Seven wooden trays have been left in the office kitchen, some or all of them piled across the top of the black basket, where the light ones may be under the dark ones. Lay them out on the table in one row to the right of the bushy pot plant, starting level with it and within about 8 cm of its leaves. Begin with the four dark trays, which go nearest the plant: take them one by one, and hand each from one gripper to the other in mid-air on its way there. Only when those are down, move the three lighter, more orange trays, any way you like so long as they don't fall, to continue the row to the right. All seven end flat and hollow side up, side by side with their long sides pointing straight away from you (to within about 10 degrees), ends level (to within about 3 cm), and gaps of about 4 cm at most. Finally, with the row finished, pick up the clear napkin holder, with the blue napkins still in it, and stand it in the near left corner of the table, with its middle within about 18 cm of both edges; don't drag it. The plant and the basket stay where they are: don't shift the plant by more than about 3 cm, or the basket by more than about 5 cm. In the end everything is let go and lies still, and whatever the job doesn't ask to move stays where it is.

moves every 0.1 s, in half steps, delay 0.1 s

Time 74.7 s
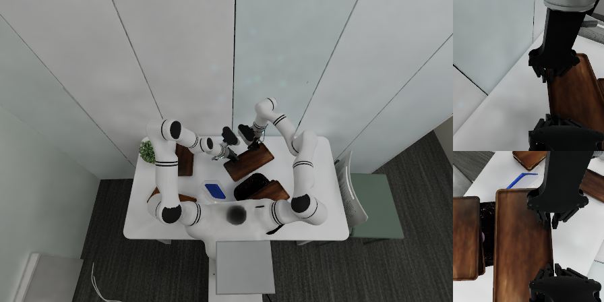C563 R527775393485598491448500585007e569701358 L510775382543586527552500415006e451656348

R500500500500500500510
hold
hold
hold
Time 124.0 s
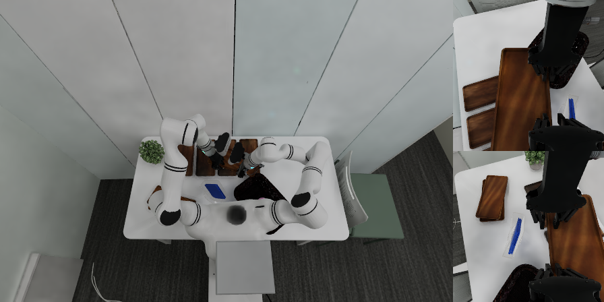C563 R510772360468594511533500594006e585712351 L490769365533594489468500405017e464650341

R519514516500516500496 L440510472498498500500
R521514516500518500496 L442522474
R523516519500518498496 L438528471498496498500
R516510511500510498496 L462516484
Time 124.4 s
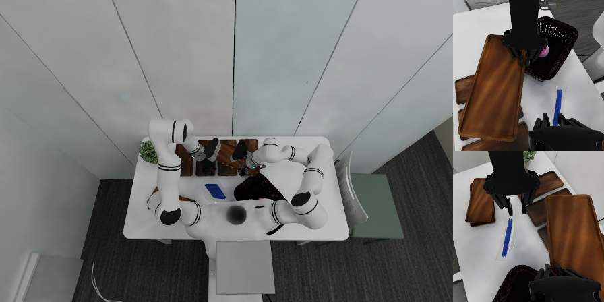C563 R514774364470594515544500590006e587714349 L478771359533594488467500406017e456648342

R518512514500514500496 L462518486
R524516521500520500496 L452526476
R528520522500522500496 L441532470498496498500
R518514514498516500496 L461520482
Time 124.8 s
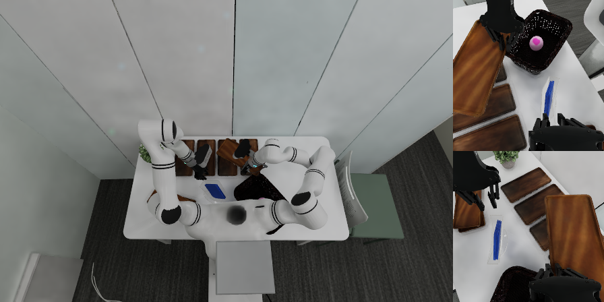C563 R517777368472594518554500584006e589715348 L469776355534593488468500405017e447650344

R520514514498516500496 L461522482
R525516519500520500496 L452528474
R530520524500522498496 L441532470
R519514516500516498496 L461520480498496500500
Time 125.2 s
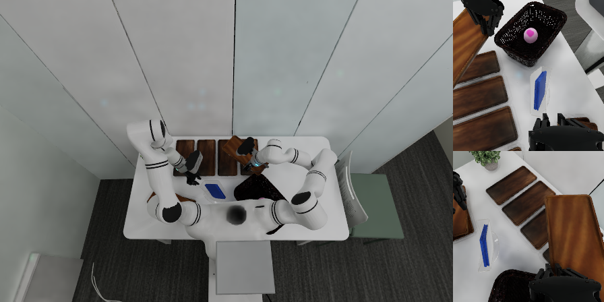C563 R522780372474594522565500576006e591717345 L460781350535593488468500405017e437653345

R520514514500516500496e505518487 L461522480
R523518517500520500496e505522483 L450528474500498498500
R529522520498524500496 L440534472
R518514512498514500496 L461522482
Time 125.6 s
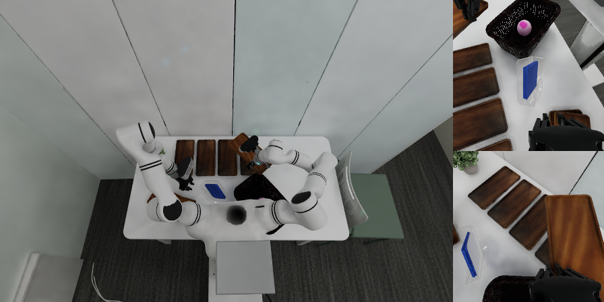C563 R526783376478594526575500566006e592720343 L450787345536593488469500405017e428657345

R518514514500514500496 L461522482498496498500
R521516518500520500496 L451528478
R528520522498522500496 L439532468
R518514512500514500496 L463520479
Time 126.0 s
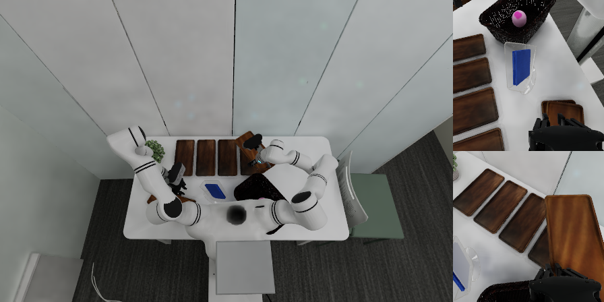C563 R531785380481594528583500556006e593722342 L441792340537592489470500405017e419663344

R518514514500516500496 L463520479
R519518516500520500496 L454526475498498498500
R526520522500522500496 L439532468
R516514511498514500496 L462522476
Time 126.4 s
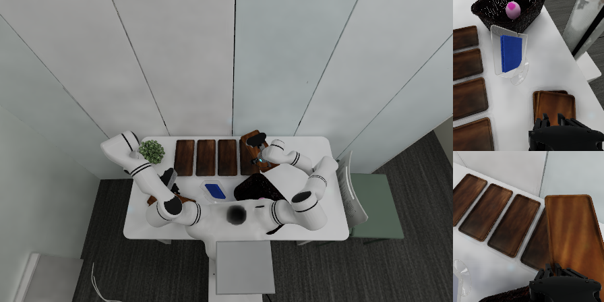C563 R535788384485594531590500544006e594724340 L431797336537592488471500404017e412669342

R518514514498516500496 L464522477498498498500
R521516518500520500496 L454526475
R526518523502522500496e494520489 L442532464498498498500
R516512513500514500496e494516491 L468522475
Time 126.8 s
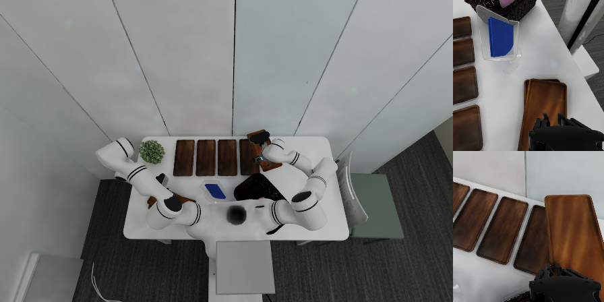C563 R539791388489594533595500532006e593725339 L421803331538592489471500404017e406676340

R520516512498516500496 L467524473
R527520520500524500496 L456530473
R528520524500524500496 L451532468498498500500
R522538521500520500496 L470530476
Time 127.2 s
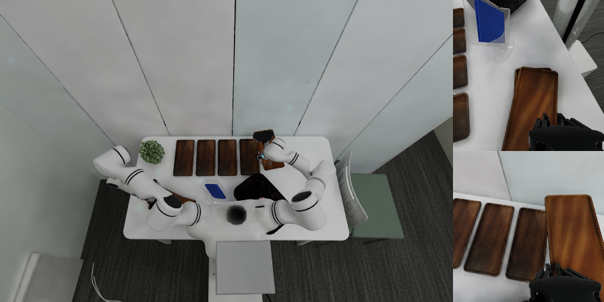C563 R544794392494594534598500518006e592728338 L412808326539591489472500404017e401683336

R522556521500522500496 L481530482
R520556512498518500496 L486524487
R511552506500510500496 L494512491
R504548503e485528481 L501504496
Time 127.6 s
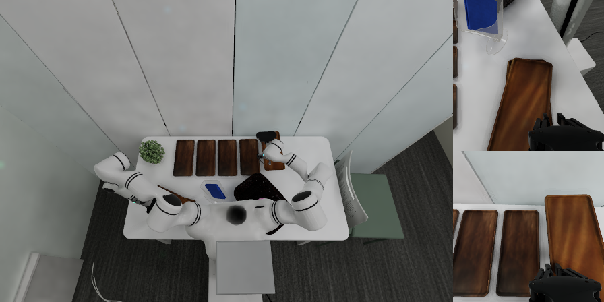C563 R548804396499594535600500504006e590731336 L408813323539591488472500404017e399690334

R503544496498504502496e485526481
R500536498
R500526500
R500522498
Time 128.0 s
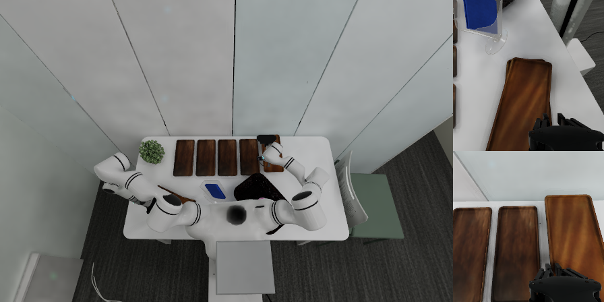C563 R549812397499594534600500501006e588735333 L408814323540591488472500404017e398690334

R500520498
R501518496
R500514498
R500514498
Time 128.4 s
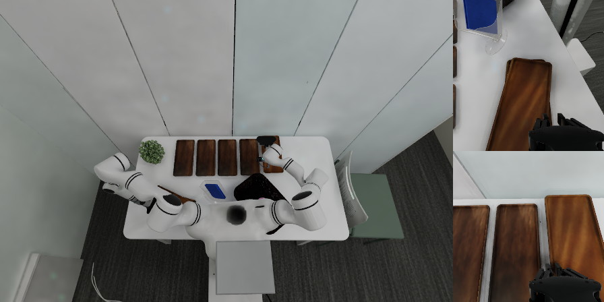C563 R549815397499594534600501501006e587736332 L408814323540591488472500404017e398690334

R500514498
R499514496500502498496
R499510496
R499506496
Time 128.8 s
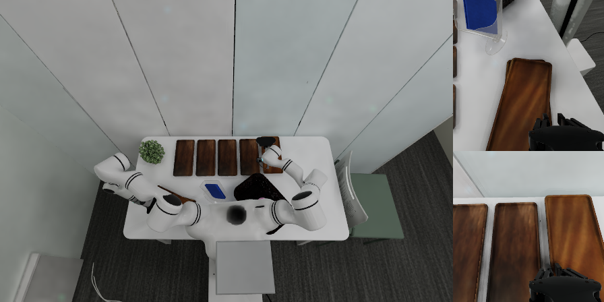C563 R549817397500594535600500501006e586737331 L408814323540591488472500404017e398691334

R502504498
R502504498
hold
hold
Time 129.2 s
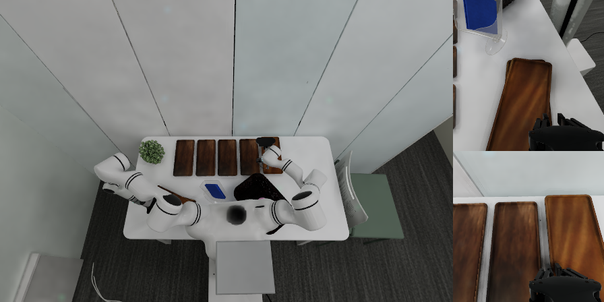C563 R549818397500594534600500500006e586737331 L408814323540591488472500404017e398691334

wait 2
R498510500 L495504505500504498500
R498518502500498502496 L490508508500510498500
R498522500 L486512507498516500500
R498524500 L484514507498518500500
R498520498 L487518506498516500500
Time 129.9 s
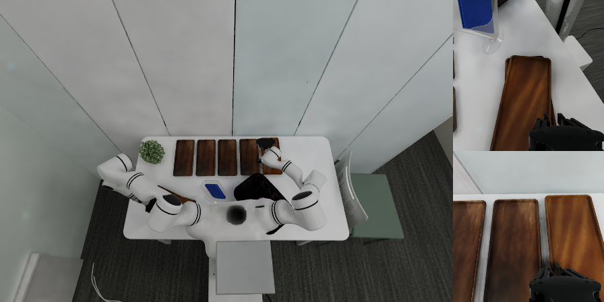C563 R549822397499594534600500501006e586738331 L405816326539591486465501406017e399694335

R498512500 L489520502498514500500
R500506500500500500514 L494522499498508500500
R500502500500500500509 L499524496
R500500500500500500505 L501516494498502500492
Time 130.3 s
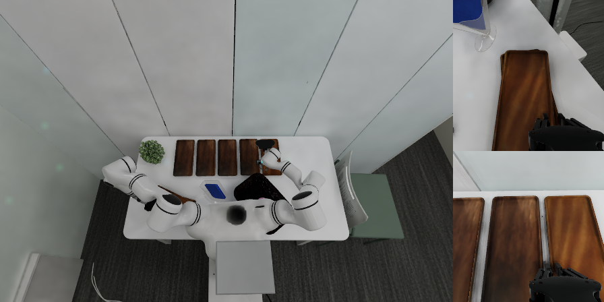C563 R549824397499594534600501501011e585739330 L403820327538591482457500409017e401700335

L503508496500502500492
R498486498 L500504500500500500486
R498472500 L498502500500500500490
R495450495500492500504 L498500500500500500495
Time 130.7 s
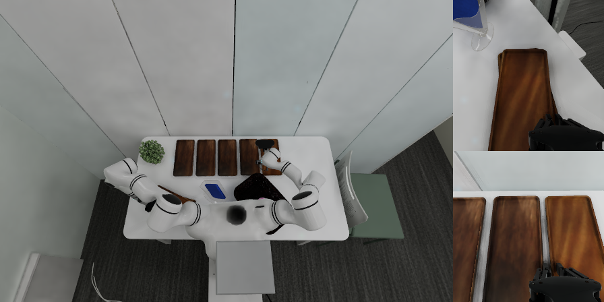C563 R549822396499594534600500502014e586738330 L403821327538591482457500410006e401703335

R491436486500484500500 L500500500500500500495
R484436476498476500500 L498494500500500500495
R482442470498470500500 L500488500
R486458479498480500500e510494500 L500488500
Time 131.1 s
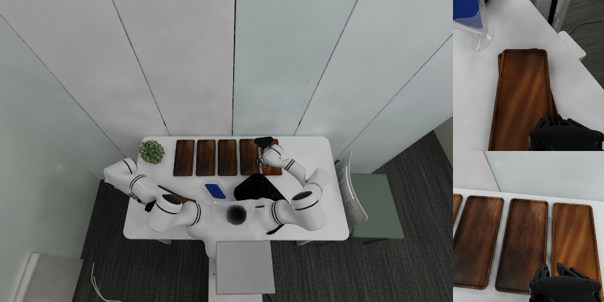C563 R545810392494594533599501516017e590735332 L403821326539590482457500410006e401702335

R486458477498478498500e506494501 L498468502
R475448462496468499500 L496446501
R471440460498464500500 L494420509
R474440464498464498500 L494402511
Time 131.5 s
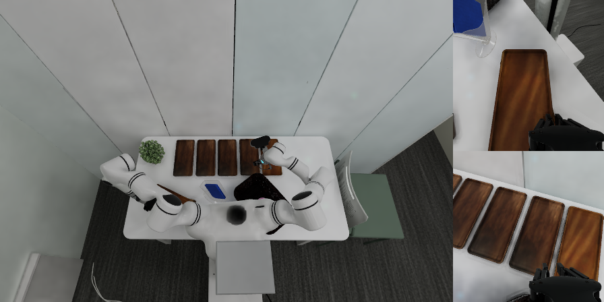C563 R540800386488595529593501537017e592732333 L404813326539590481457500410006e401693336

R473440462498462498500 L493390515
R472438464498462498500 L495384515
R473440462498464498500 L499384516
R472438464498464498500e487478526 L501384516
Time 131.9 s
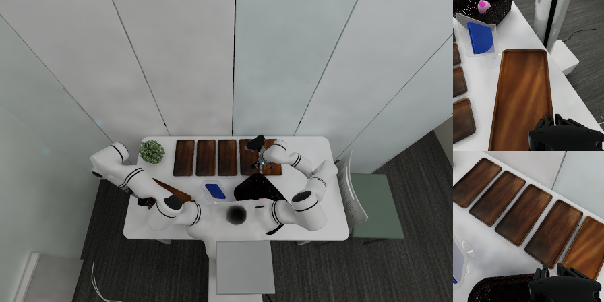C563 R534788377481595523579501561017e593726338 L403790327538590481457499410006e403674336

R473438462498462498500e482478529 L524394523
R467440459498462498500 L547404530502498500495
R474450466498468498500 L564438537
R481458474500474498500 L564470535
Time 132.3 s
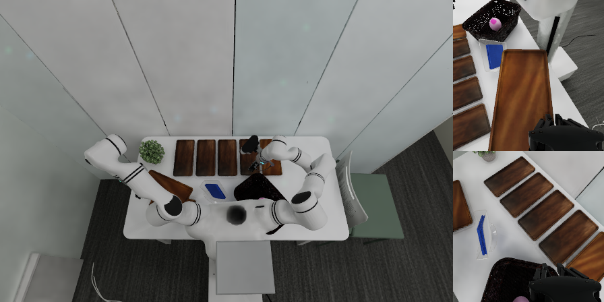C563 R527776369477596516560501580017e590721344 L409771331538590481459499409006e410656333

R483460474500476498500 L566482529502500500495e549472518
R489474486500484498500 L539490518e541486520
R490476488500486498500 L546498523
R489472482500482498500e497464518 L557502521500498500495
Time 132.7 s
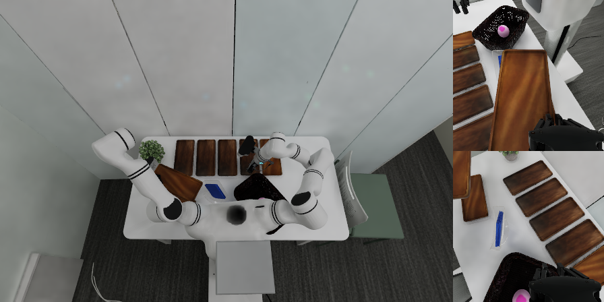C563 R524769365476596512548501588017e587716348 L421767336538591482459499409006e418651334

R484468478500478498500e496458520 L568500526
R492478488500486498500 L541500518
R493492493500492500500 L543500519
R493498493500492500500 L557504521500498500495
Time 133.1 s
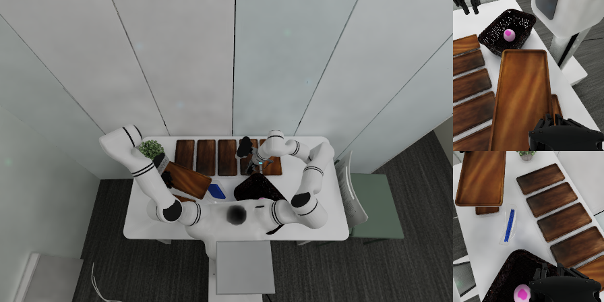C563 R522765361476597509537500593017e586711351 L431768340539591483460500408006e424649337

R492498490500490500500 L572502527
R494500491500492500500e503486505 L542502514
R497500495e505484503 L544502517
L557504521500498500495
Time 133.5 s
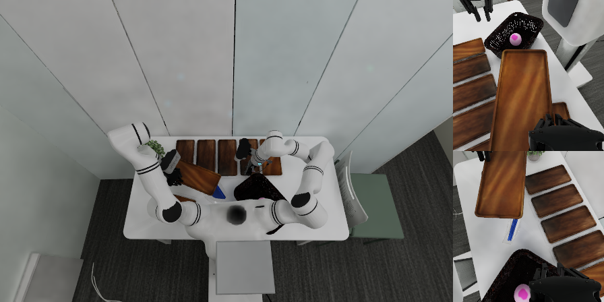C563 R520765359475597508532501595017e586710352 L442768345539591483461500408006e430648339

L571502524
L542502514
L544502515500498500495
L557502521
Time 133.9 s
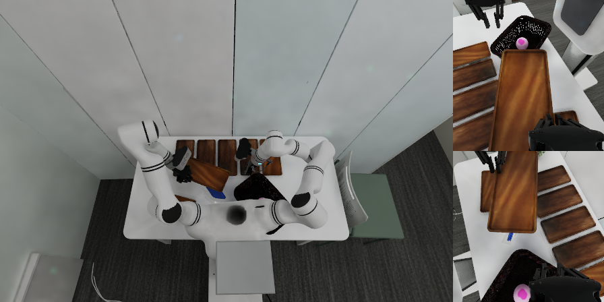C563 R520765360475597508532500595017e586709352 L454769349539591484463500407006e436648341

L569502524
L542502514
L542502516502500502495
L557504523
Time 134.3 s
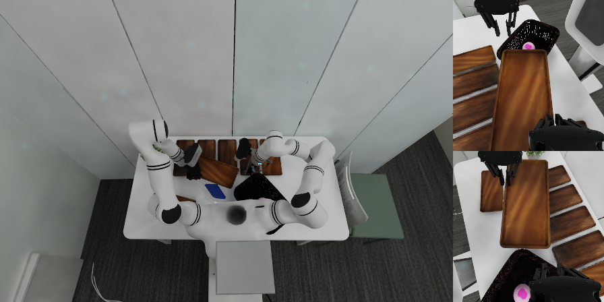C563 R520765360475597508532500595017e586709352 L465770353539591484464500407006e443648342

L570502526500500498495
L542502516
L542502514500500500495
L557504521500498500495
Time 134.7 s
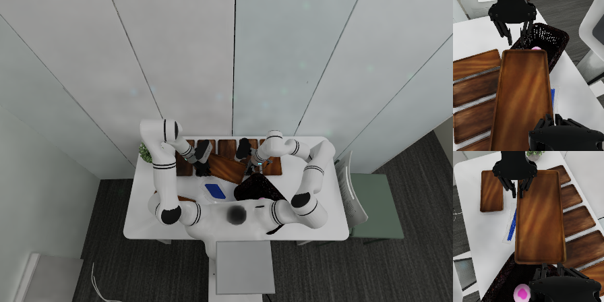C563 R520765360475597508532500595017e586709352 L476770357540590485465500406006e451649344

L570504526
L542504514
L538502512500500502495
L544502517
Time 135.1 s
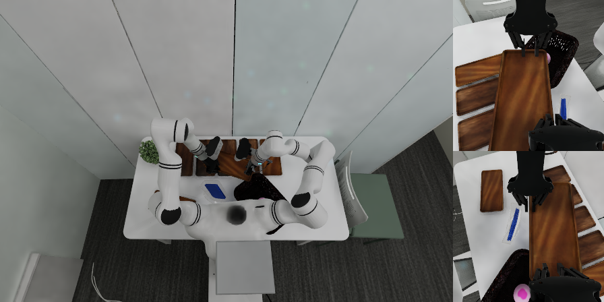C563 R520765360475597508532500595017e586709352 L486771361540591486466500406006e458651344

L546500515
L535502509500500500495
L525500507
L521500506
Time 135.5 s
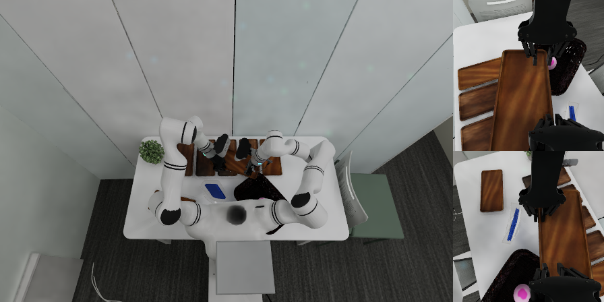C563 R520765360475597508532500595017e586709352 L494771364539591486467499406006e463653344

L519500508
L519498506
L515498505
L514500503
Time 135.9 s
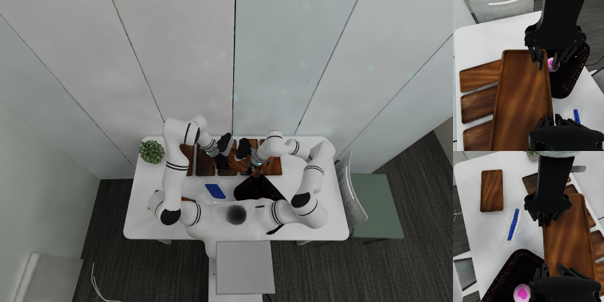C563 R520765360475597508532500595017e586709352 L498772365539591486467500405006e466654344

L514500503
L514498503
L513498505500498498495
L508498502
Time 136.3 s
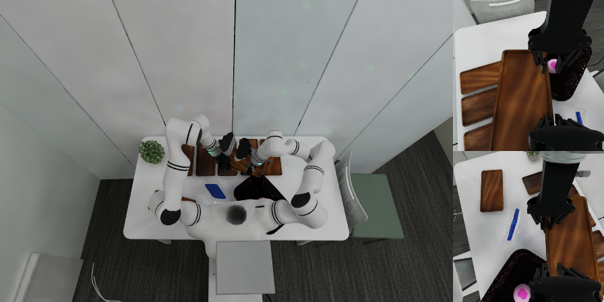C563 R520765360475597508532500595017e586709352 L500772366540591486467500405006e467655344

hold
hold
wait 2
R500512500
R502522502
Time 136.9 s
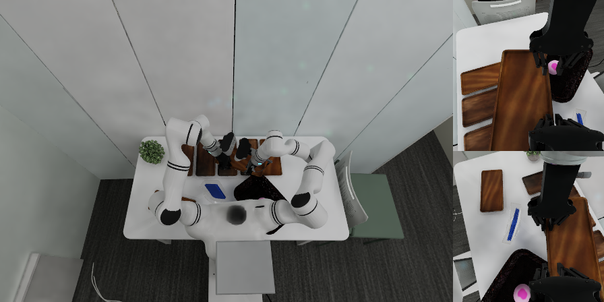C563 R520765360475597508532500595017e586709352 L500772366540591486468500405006e467655344

R500516502
R500514500
R500516500
R500516500
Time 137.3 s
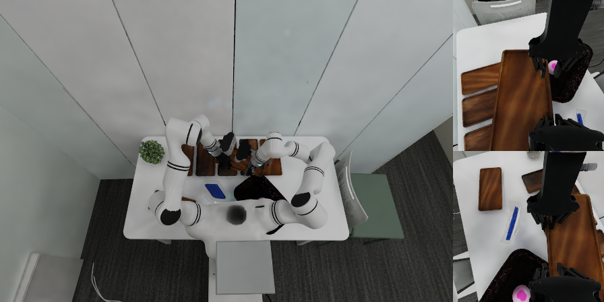C563 R521768360475597508532500595017e587711351 L501771366540591486468500405006e467655344

R498512502
R498512502
R500514502
R500510502
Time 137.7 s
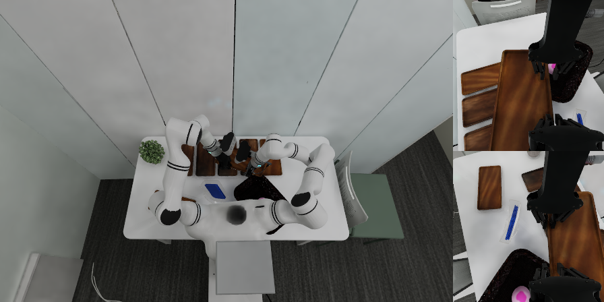C563 R521771360475597508532500595017e587713350 L501771366540591486468500405006e467655344

R500506500498500502493
R498506500500500502493
R500504500500500502485
R500502500500500500489
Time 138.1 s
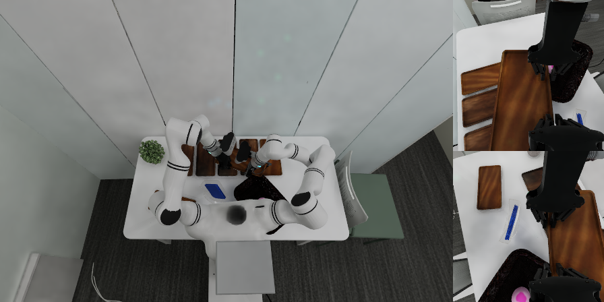C563 R521772360475596508532501595009e588714349 L501771366540591486468500405006e467655344

hold
hold
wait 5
L500500500500500500514
L500500500500500500513
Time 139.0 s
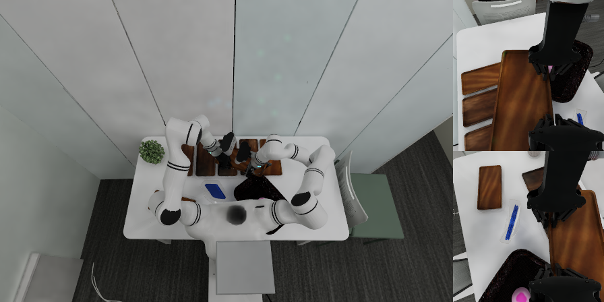C563 R520772360475596508532501595006e588714349 L501771366540591486468500405007e467655344

L500500500500500500510
hold
hold
hold
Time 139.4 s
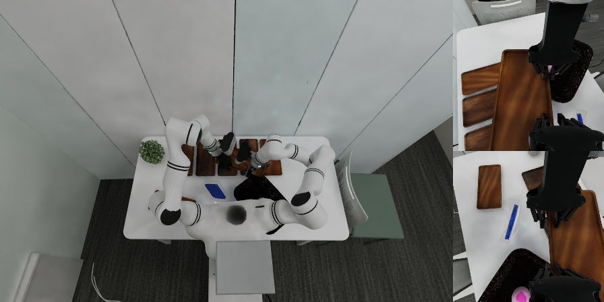C563 R521772360475597508532501595006e588714349 L501771366540591486468500405018e467654344

hold
L500486500
L500470500
R509508506500506500496 L473478491500502502500
R520514512500512500496 L447492479
R531520516500516500496 L435510477502502502500
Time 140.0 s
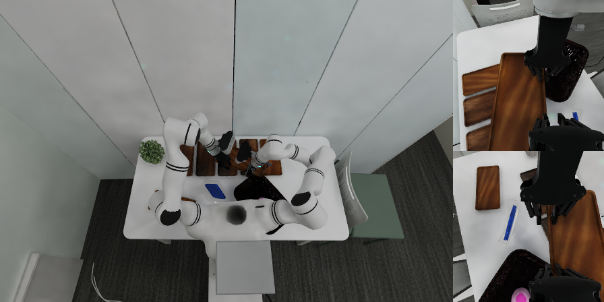C563 R521773361475596509535501594006e589715348 L498768364540591486467500406018e465652343

R533522519500518500496 L436522481
R535524517498518500496 L435528479
R522514511498512500496 L458518488
R528516514500514498496 L460518488500498502500
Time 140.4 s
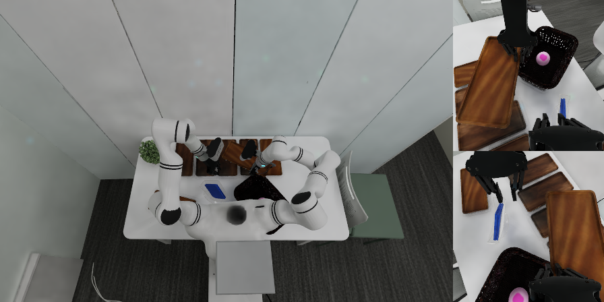C563 R527777364476596511545501589006e594717344 L485771360539591486465500406018e457651344

R537524520500520498496 L447526481
R544530523500522498496 L436534475499500504500
R529520516500514500496 L456522485
R530520514500516500496 L458522484
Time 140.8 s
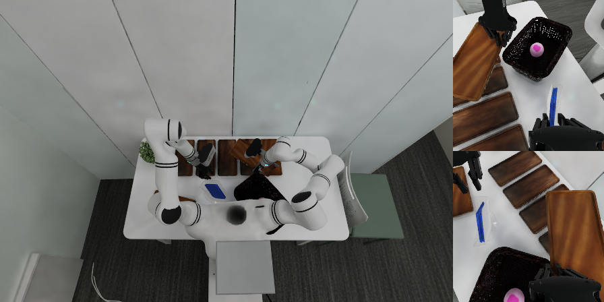C563 R534782368478596514556501583006e598719340 L476776356538591486464500407018e451652346

R537524520500520500496 L445528479500502500500
R546528523498524500496 L436534475
R530520514500516500496e508518479 L456522485
R529518516500514498496e504518478 L456522483499498504500
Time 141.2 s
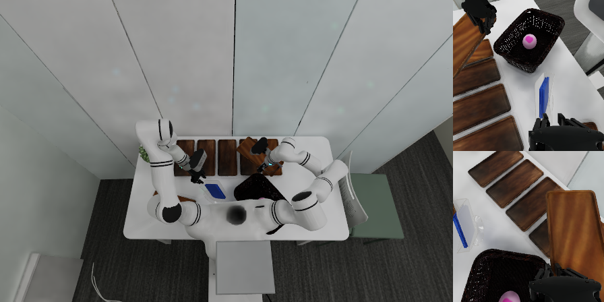C563 R541786372480596517567501574006e601722335 L466782352538592485463500407018e443656348

R533524517498518500496 L445528477
R542528523500524500496 L436534473500500502500
R528520514500516500496 L456522483
R528520514500514500496 L456522483500498502500
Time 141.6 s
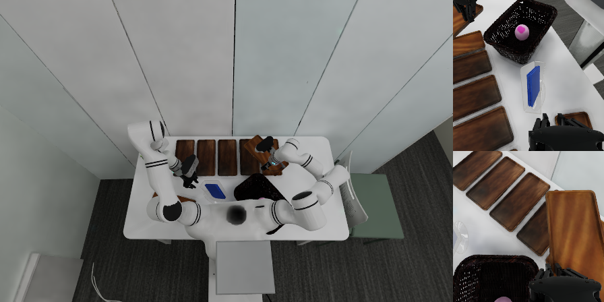C563 R547791376483597520576500565006e602725331 L456787348536592485462500408018e435659349

R533524521500520500496 L445528479502502502500
R542528523500524500496 L434534475
R526518513500514500496 L456522485
R528518514500514500496 L456522483500498502500
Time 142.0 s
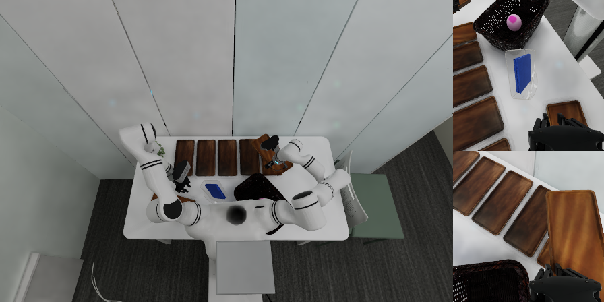C563 R554796380486597522584500554006e604726328 L446792344535592485461500408018e427664348

R533524519500520500496 L447528479500502502500
R543528521498524500496 L436532471
R524518513500514502496 L459522480
R526518515500514500496e494514491 L459522480500500502500
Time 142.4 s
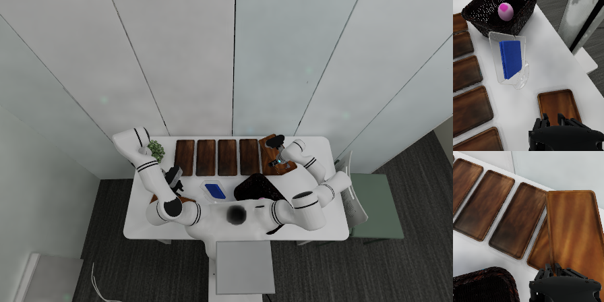C563 R561800384489597523590500543006e604728326 L436797340534593485460500408018e420669348

R535524521500520500496 L447528477
R540528522500524500496 L436532471
R524518513500514500496 L459520480
R524518513500514500496 L462520478500500502500
